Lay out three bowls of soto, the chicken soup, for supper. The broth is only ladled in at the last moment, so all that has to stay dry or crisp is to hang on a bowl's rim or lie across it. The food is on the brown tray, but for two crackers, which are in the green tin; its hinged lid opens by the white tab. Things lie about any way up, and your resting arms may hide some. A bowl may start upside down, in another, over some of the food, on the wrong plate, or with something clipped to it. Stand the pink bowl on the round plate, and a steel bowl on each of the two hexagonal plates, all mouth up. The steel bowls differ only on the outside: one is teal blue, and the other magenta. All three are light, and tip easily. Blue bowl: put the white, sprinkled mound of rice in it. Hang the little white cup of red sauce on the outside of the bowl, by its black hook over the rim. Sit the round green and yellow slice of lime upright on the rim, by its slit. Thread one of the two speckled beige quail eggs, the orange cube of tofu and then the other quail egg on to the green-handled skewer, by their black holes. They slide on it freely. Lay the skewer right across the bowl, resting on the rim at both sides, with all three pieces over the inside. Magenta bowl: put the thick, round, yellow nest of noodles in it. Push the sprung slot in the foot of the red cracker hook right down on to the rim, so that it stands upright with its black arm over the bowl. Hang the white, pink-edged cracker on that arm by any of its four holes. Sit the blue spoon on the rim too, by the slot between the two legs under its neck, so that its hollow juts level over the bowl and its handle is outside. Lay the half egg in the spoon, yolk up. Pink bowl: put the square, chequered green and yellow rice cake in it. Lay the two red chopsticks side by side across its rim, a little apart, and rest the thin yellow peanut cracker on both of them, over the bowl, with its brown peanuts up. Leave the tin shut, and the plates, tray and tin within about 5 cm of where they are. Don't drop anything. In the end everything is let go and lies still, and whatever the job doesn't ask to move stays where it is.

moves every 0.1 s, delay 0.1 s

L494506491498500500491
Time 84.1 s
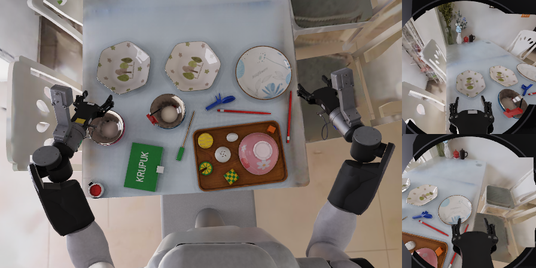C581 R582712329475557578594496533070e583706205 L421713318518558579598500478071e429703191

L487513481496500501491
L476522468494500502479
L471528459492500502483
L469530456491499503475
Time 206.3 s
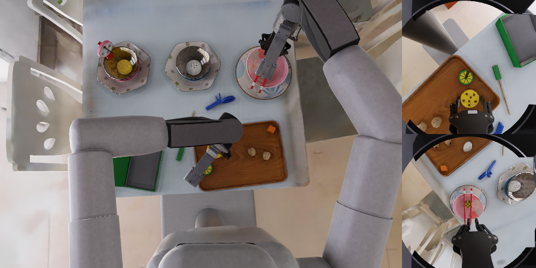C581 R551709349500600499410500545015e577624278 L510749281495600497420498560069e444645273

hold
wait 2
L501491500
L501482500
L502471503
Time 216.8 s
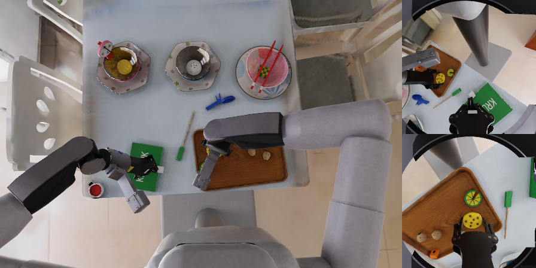C581 R511749280500600499411500545059e577634279 L462735262548588492428534440000e382638216

L502498502
L502498502
L501498502
L501498501
L502498502
L502498502
L501498502
L502498501
L502498501
R500487500 L501498502
R501474500 L501498502
R503458507 L502498502
R506450512 L502498502
R511447525502499501490 L501498502
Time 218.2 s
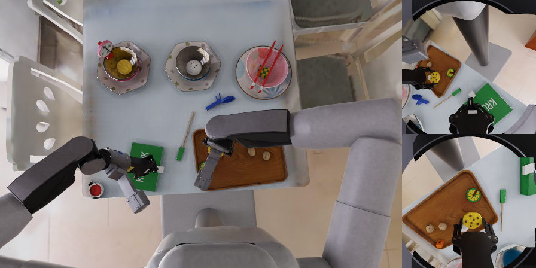C581 R513735281501600498411501545059e582628277 L462735262548588492428534440000e382638216

R517448534502499502490e529474485 L502498501
R527466547502499502490e530486486 L502498502
R532484556502499502490 L501498502
R537496558502500501490 L501498502
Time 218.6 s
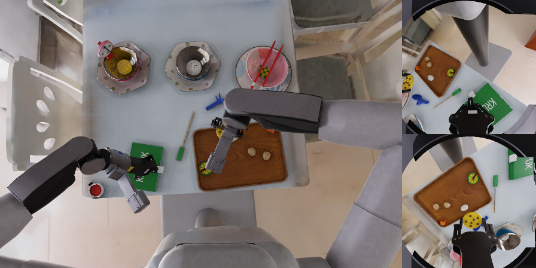C581 R522721297498600500409498540059e591621272 L462735262548588492428534440000e382638216

R538499558502500501490 L502498502
R538500557501500501490 L502498501
R538500556501500501490 L501498501
R538501556502500502490 L501498502
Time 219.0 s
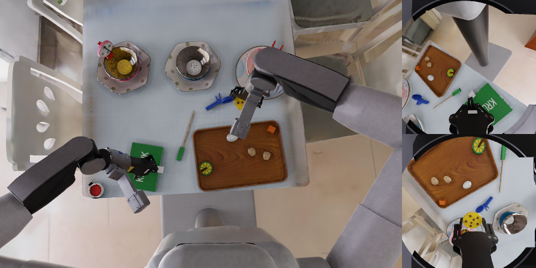C581 R536720321496600502408495538059e594623271 L462735262548588492428534440000e382638216

R538501556 L502498502
R537504553501500501490 L502498502
R533506551 L501498502
R524511537 L501498501
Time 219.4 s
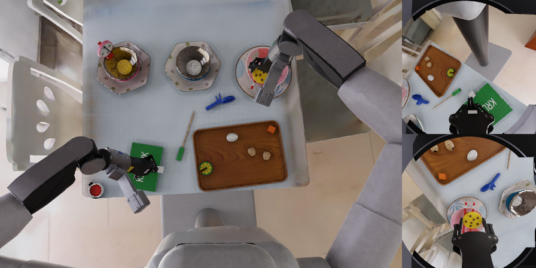C581 R551721342493600503407492536059e591627274 L462735262548588492428534440000e382638216

R516513525 L502498501
R506510510 L502498502
R502504503 L502498502
L501498502
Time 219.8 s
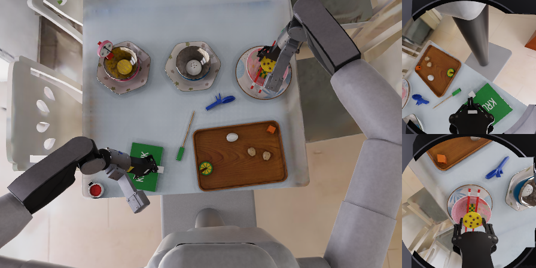C581 R555725349494600504407493537059e586632276 L462735262548588492428534440000e382638216

L502498501
L502498502
L501498502
L501498502
L502498502
L502498501
L502498501
L501498502
L501498502
L502498502
R499506499502500500490 L502498501
R498511499503500500490 L501498501
R499512498 L501498502
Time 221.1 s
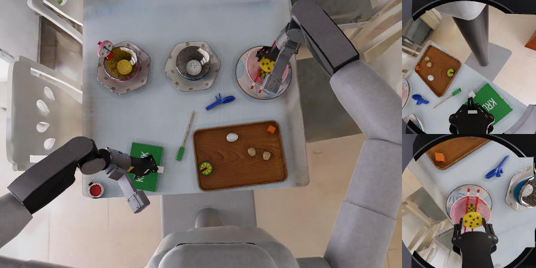C581 R554726349493600506407491536059e586633276 L462735262548588492428534440000e382638216

R502512498 L502498502
R502510499 L502498502
R502508500 L501498502
R501504500 L502498501
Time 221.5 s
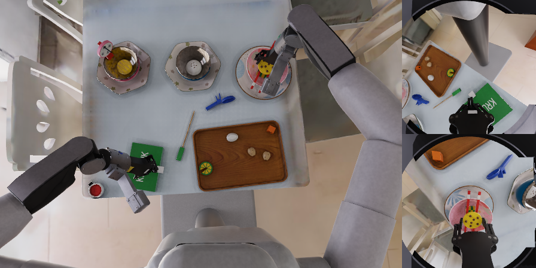C581 R554730349493600506407491536059e586634276 L462735262548588492428534440000e382638216

R501502500 L502498501
R501501500500500499514 L501498502
R501500500500500499510 L501498502
R501500500500500500508 L502498502
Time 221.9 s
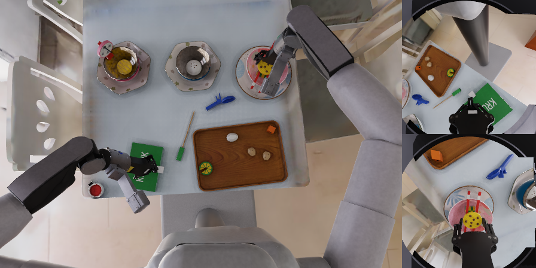C581 R554730348493600506407492536066e586634276 L462735262548588492428534440000e382638216

L502498501
L502498501
L501498502
L502498502
L502498502
L501498502
L501498502
L502498501
L502498501
L501498502
L502498502
L502498502
R501492499 L507498510498494497514
R501483499 L513497518495488495507
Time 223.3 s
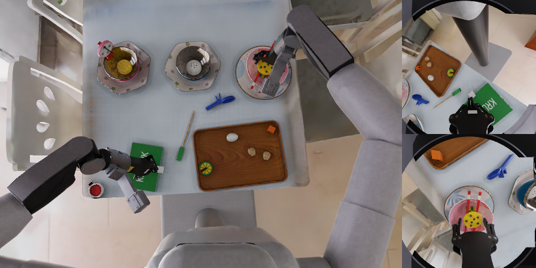C581 R554730348493600506407492536067e587633276 L463734264550587492430534437002e383638218

R501475500 L519498529491482494508
R500471500 L524498535489478492500
R500463500 L525500538489477492510
R500457500 L524501536489476492508
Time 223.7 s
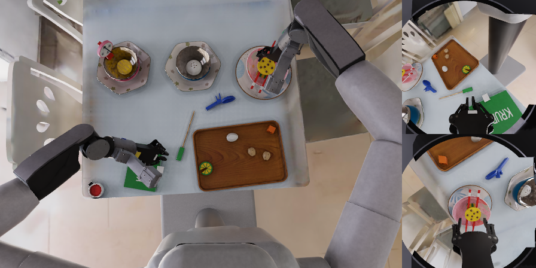C581 R555719347494600505407493537067e589628274 L472734276561579496458528414013e385640226

R499463501 L525502536489476491511
R499471501 L525503536488476491507
R499485500 L525506537488476492505e512520518
R499494500 L526508537489476492500e512523516
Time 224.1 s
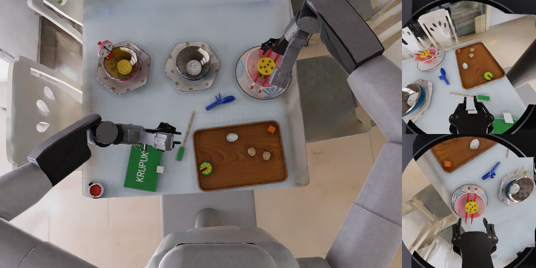C581 R556708348494600506407492537067e591623273 L482735291569572507495515401023e390645235

R498499499 L527510535488476491500
Re495491500 L527512534488477491500
Re494490500 L526512534489477491500
R501498501 L525512533489478492500
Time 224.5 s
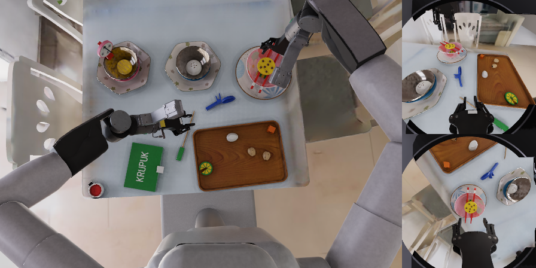C581 R555708347493600506407491537067e590621273 L493739306573564522532496405024e396654241

L519509524491484494500
L515506517495489495500e511518505
L507503509498494498500e505511500
L503501502
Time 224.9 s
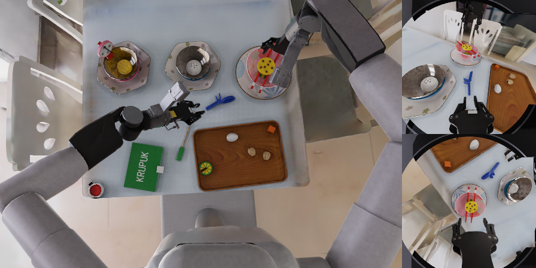C581 R555708347494600506407492537067e590620273 L499742314573562529547485413024e400660244

L501498501
L501498501
L501498501
L501498501
L501498501
L501499501
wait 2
L509506504
L517512507
L519514506
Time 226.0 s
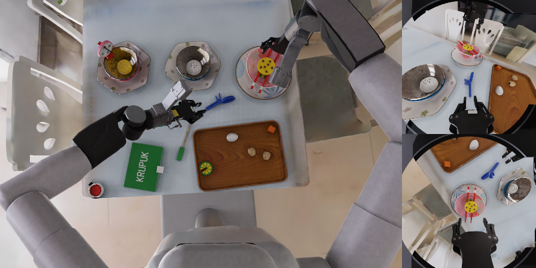C581 R555707347493600506407492536067e589620273 L502744315573562529547486413024e403663246

L516513506
L511510505
L508508503
L505506503
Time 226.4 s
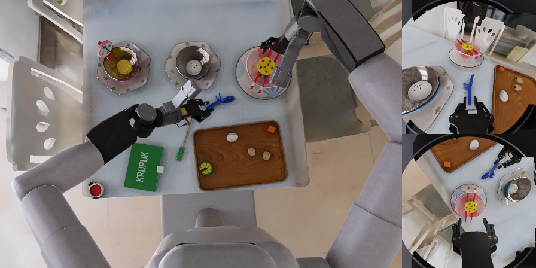C581 R555707347493600506407492536067e589620273 L507748317573562529547485413024e408666249

L505505502
L504503501500500500487
L503503501500500500487
L501502501500500500481
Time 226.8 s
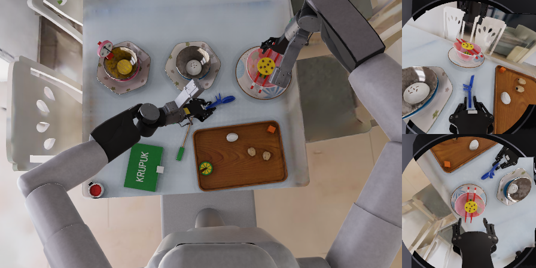C581 R555707347493600506407492536067e589620273 L509750318573562529547485413013e409667250

L501501500500500500487
L500500500500500499493
L500500500500500499493
L500501500500500500493
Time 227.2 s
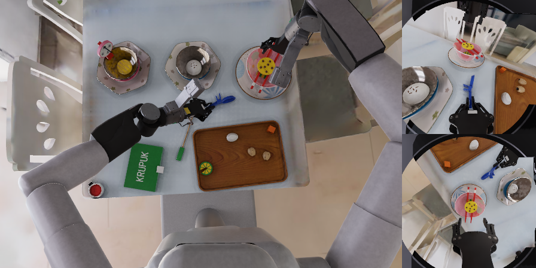C581 R555707347493600506407492536067e589620273 L509750318573562529547485413008e409667250

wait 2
L499487500
L499473500500499499493
L494453504498494494493
L489443505497490489493
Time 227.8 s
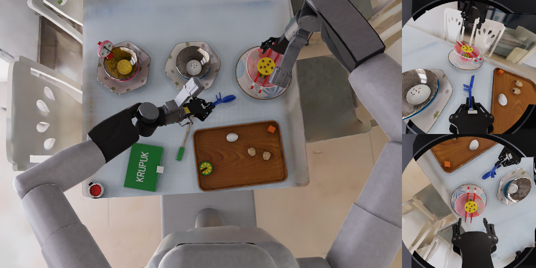C581 R555707347493600506407492536067e589620273 L509740317574560530550481415008e405665247

L481444508496485484493e472496470
L476451508494481480493e474502465
L471469507492479479493
L470483506492479479493
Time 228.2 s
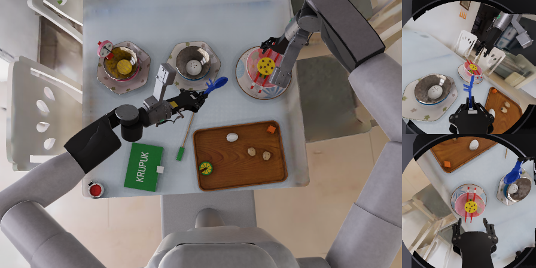C581 R555707347493600506407492536067e589620273 L500720322578542546562459433008e397663237

L470494506492479479493
L469500506492479479493
L469503506492480479493
L470503506492480479493
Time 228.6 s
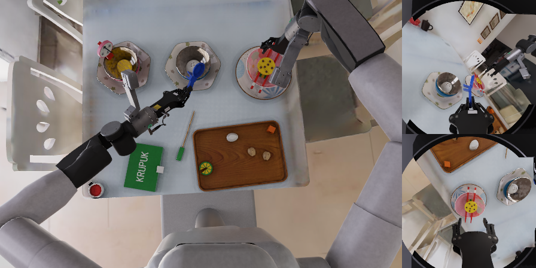C581 R555707347493600506407492536067e589620273 L488717326571524566561432458008e393666227

L470503507492479480493
L470502506492479480493
L471501505492480479493e502515481
L471501506492480478493e504516481
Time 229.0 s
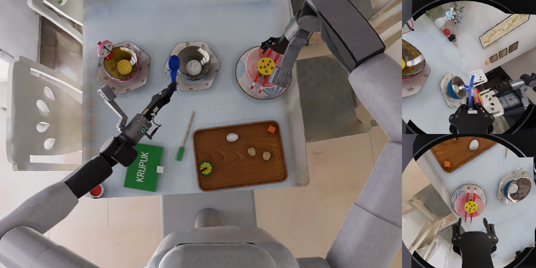C581 R555707347493600506407492536067e589620273 L475717330554514583546412485008e393670221

L470501507492479478493
L472501506492480479493
L472500506493480479493
L472499507493479479493e513524481
